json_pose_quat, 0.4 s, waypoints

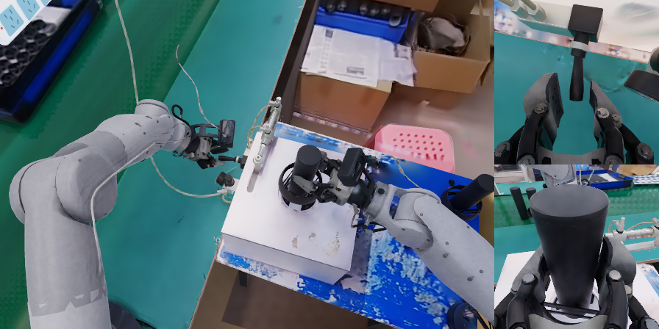R 491 51 277, 18 98 0, 98 -18 0, 53. L 564 268 99, 28 -58 -77, -95 -26 -16, 30. Camera 116 56 911, 48 15 -87, 30 -95 0
{"right": {"position": [0.491, 0.051, 0.277], "rotation": [0.453, -0.544, -0.453, -0.542], "gripper": 0.053}, "left": {"position": [0.564, 0.268, 0.099], "rotation": [0.143, 0.730, -0.592, 0.310], "gripper": 0.030}}

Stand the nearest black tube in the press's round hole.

{"right": {"position": [0.491, 0.046, 0.264], "rotation": [0.452, -0.543, -0.453, -0.543], "gripper": 0.011}, "left": {"rotation": [0.142, 0.730, -0.593, 0.310]}}
